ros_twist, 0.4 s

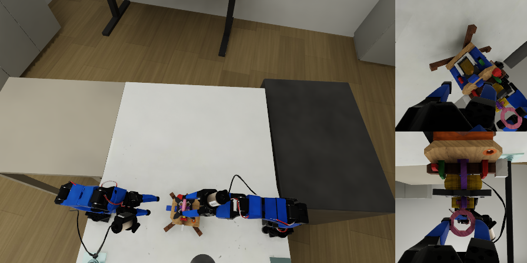R 2 7 210, 3 94 -34, -100 3 1, 34. L -6 122 144, -4 -73 -68, 71 -51 49, 46. Camera -90 -19 824, 47 2 -88, 8 -100 2

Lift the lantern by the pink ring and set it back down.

right_twist: {linear: {x: 0.001, y: 0.002, z: -0.084}, angular: {x: 0.00, y: 0.00, z: 0.00}}
right_gripper: {position: 0.000}
left_twist: {linear: {x: 0.000, y: 0.000, z: 0.000}, angular: {x: 0.00, y: 0.00, z: 0.00}}
left_gripper: {position: 0.046}
